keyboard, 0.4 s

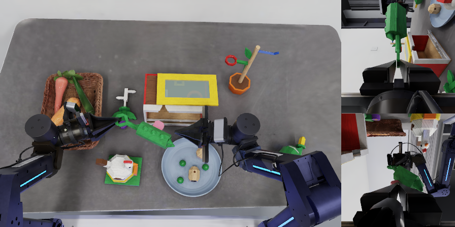R 50 696 269, -100 0 5, -5 0 -100, 0. L -131 683 294, 95 2 32, -1 100 -2, 6. Camera 865, 4 90 43, 100 -4 0

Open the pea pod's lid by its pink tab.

R> a8 f3 s1 i2 q2 l1 L> d1 f8 s1 e1 x6
